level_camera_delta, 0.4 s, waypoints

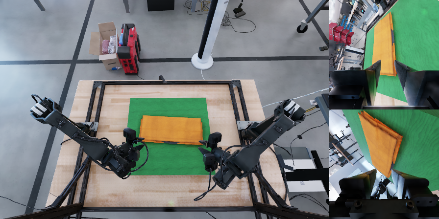R 166 763 170, -59 58 55, -2 68 -74, 32. L -116 764 184, 64 60 48, -6 66 -75, 31. Camera 931, -1 91 42, 100 1 0

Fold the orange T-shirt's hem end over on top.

R506479495466496506512 L494478496466500496514
